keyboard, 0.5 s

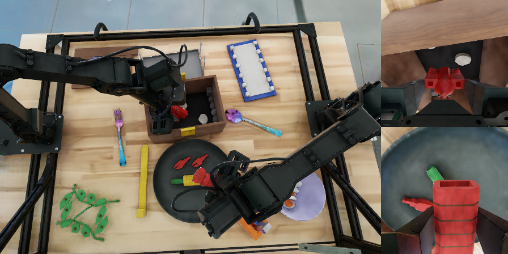R 63 645 17, -28 95 12, -48 -3 -88, 35. L -47 660 240, 47 88 -2, 2 1 100, 58. Camera 748, 0 96 27, 100 0 0

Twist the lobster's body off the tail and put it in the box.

R> a20 f29 s10 i4 q27 j6 x35 L> f1 z14
